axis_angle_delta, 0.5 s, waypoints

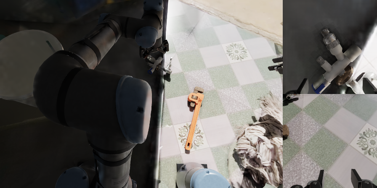R 482 -574 208, 31 39 -87, 79 -61 0, 47. L 591 -61 82, -13 -7 -99, 27 -96 3, 87. Camera 96 -10 828, 36 2 -93, 1 -100 -2

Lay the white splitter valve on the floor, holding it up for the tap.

right position: 0.0 0.0 0.0; gripper: 4.6
left position: -0.8 -1.3 -6.0; rotation: 0.13 0.90 0.42 0.1
